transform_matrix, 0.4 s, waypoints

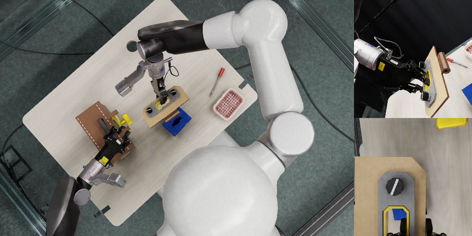R 334 -78 163, -42 32 -85, 87 -12 -48, 23. L 326 98 217, 20 -94 -28, -78 2 -63, 23. Camera 182 -22 1421, 5 -4 -100, -67 -74 0
right matrix: 0.259 0.868 -0.425 0.334 0.939 -0.124 0.319 -0.078 0.225 -0.481 -0.847 0.163; gripper: 0.023
left matrix: -0.595 -0.778 0.200 0.326 -0.340 0.018 -0.940 0.098 0.728 -0.628 -0.275 0.217; gripper: 0.023

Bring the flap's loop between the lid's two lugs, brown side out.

right matrix: 0.343 0.801 -0.491 0.323 0.923 -0.193 0.332 -0.071 0.171 -0.567 -0.806 0.189; gripper: 0.000
left matrix: -0.675 -0.720 0.160 0.309 -0.256 0.025 -0.966 0.096 0.692 -0.694 -0.201 0.218
